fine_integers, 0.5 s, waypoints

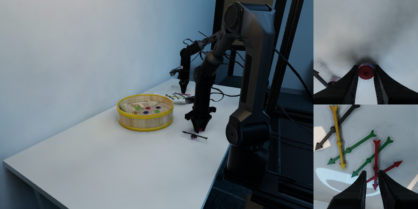R 396 -242 36, 0 1 -100, 25 -97 -1, 20. L 178 117 15, -1 1 -100, -51 -86 0, 23. Camera -8 784 399, 46 -80 -38, -87 -50 0
39634,-24241,3594,-31103,-3942,-54,1961,17771,11692,1472,-30255,8263,134,2291

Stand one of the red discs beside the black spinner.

39640,-24317,3914,-31165,-3446,-79,2065,17758,11691,1487,-30255,8261,134,3415
